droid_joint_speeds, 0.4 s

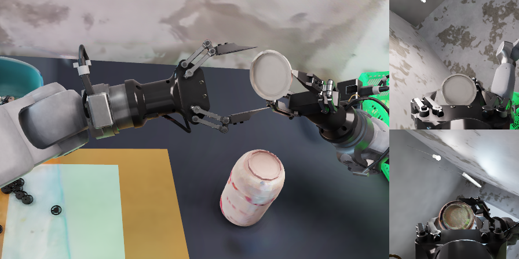R joints -155 -29 98 96 134 -19 -77, 423 -64 360, -3 84 54, 46 50 -74, 69. L joints 158 29 -115 -110 -51 -42 15, 422 -38 360, 8 -96 27, -76 -23 -61, 87. Camera -12 204 780, 61 -24 -76, -13 -97 20

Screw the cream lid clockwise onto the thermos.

[0.00, 0.00, 0.00, 0.00, 0.00, 0.00, 0.00, 0.67, -0.05, 0.01, 0.15, -0.02, -0.12, 0.17, 0.03, 0.00]
